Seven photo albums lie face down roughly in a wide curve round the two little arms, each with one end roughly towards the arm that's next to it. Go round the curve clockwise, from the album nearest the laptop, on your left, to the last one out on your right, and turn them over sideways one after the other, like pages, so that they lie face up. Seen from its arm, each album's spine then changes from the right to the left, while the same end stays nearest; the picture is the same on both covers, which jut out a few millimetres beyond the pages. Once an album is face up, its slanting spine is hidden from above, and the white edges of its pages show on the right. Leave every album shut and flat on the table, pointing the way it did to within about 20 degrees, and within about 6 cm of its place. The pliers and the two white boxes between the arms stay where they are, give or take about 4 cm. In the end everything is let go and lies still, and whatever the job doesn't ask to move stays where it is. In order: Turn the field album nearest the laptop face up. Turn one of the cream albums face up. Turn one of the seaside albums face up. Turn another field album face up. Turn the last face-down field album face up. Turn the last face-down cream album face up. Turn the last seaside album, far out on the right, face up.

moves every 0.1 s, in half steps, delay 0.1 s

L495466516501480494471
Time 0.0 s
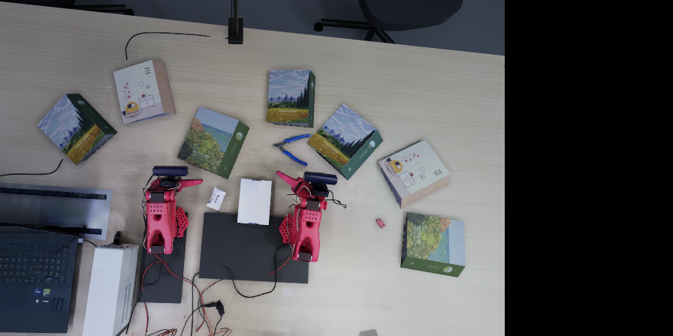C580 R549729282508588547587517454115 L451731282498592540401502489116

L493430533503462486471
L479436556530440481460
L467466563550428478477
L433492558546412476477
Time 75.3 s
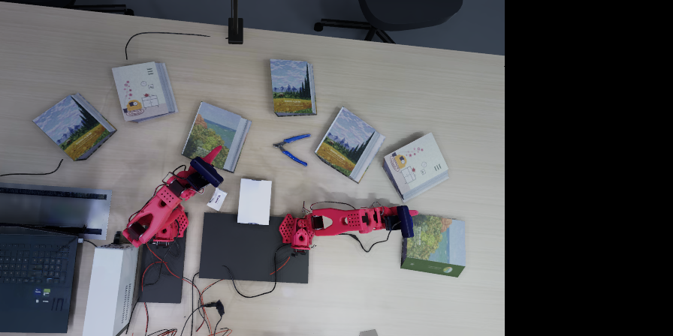C580 R635728257592539508462592492020 L485711292543575551459566437069

R501468494505504486500
R504494498495500490500
R504516502485496491500
R503512486490502495500
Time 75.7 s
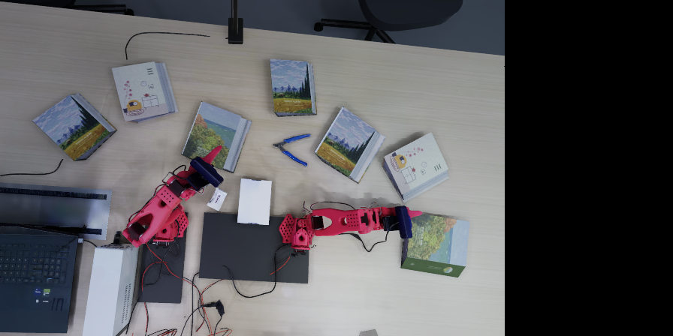C580 R636725257595529508472596494020 L485711292543575551459566437069

R497506470496508498500
R496498456498514498500
R496498452498514498500
R495502464498512500500
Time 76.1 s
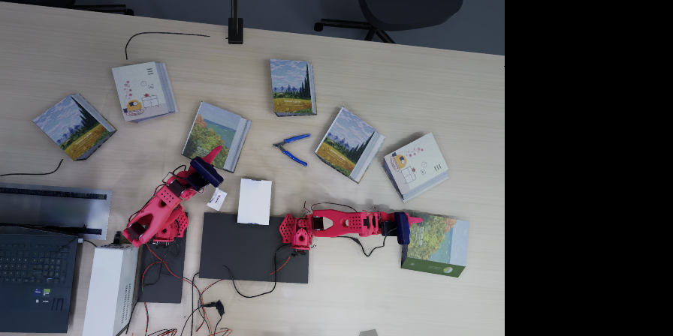C580 R636726250596526501474596494020 L485711292543575551459566437069

R496502480498506502500
R497500492498502502480
R498500498498500500480
R498502502498498500490
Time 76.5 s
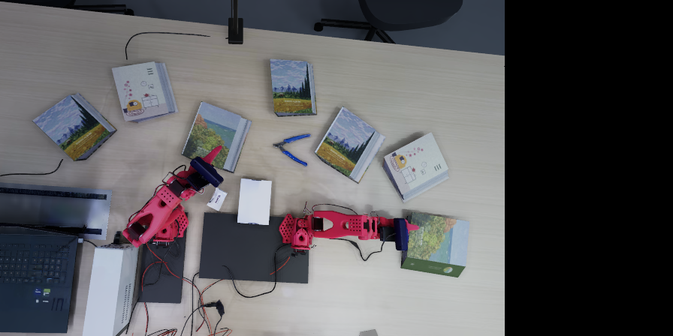C580 R636726246596526496474596495008 L485711292543575551459566437069

hold
hold
hold
hold
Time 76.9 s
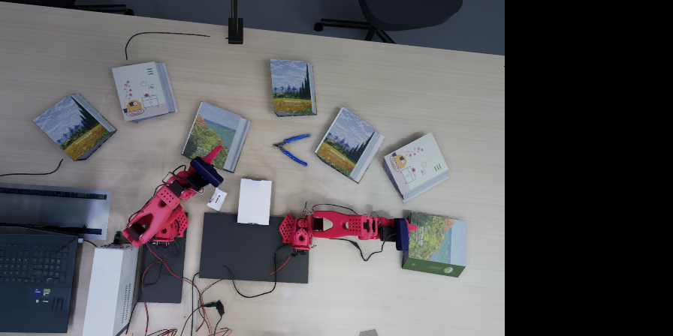C580 R636725246597525496474597495004 L485711292543575551459566437069

hold
hold
hold
R498476504475494492497
R499454506448488482497
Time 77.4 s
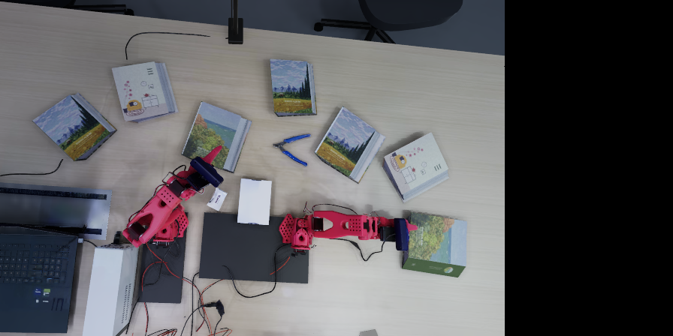C580 R635725246597526496474596490004 L485711292543575551459566437069

R501454494435490488497
R506454481431494494497
R506466455424500499497
R504476429418508501498
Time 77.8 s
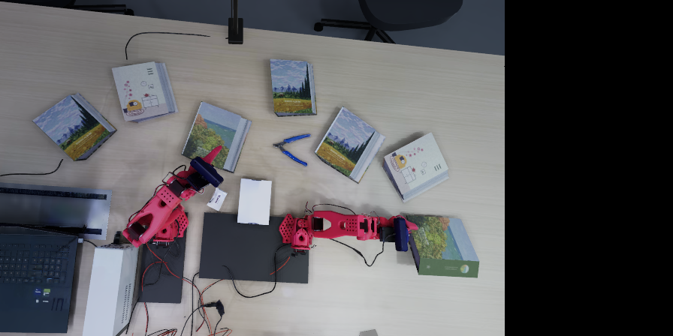C580 R634722246597524495477580444004 L485711292543575551459566437069

R499480414414512505498
R496476410413512510498
R493476420411508514498
R490478431409504518498
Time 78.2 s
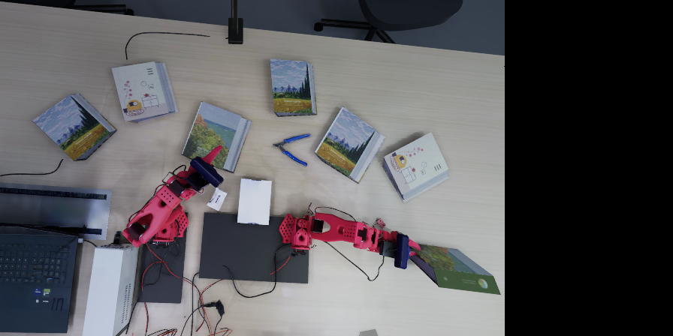C580 R633721230595523478472528408003 L485711292543575551459566437069

R495484462412494522498
R501490486414486522498
R506500503415482519498
R509508511419480517498
